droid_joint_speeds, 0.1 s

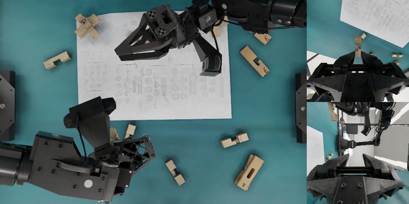R joints -31 22 17 -70 -68 -43, 96 60 232, -50 86 0, 1 1 100, 49. L joints -15 12 5 -1 74 -127, -104 78 143, 0 3 -100, 39 -92 -3, 19. Camera -4 6 698, 2 0 -100, 1 -100 0

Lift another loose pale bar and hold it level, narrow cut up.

[0.00, 0.00, 0.00, 0.00, 0.00, 0.00, 0.24, 0.57, -0.13, -0.48, -0.01, 0.61, 1.51, 1.00]
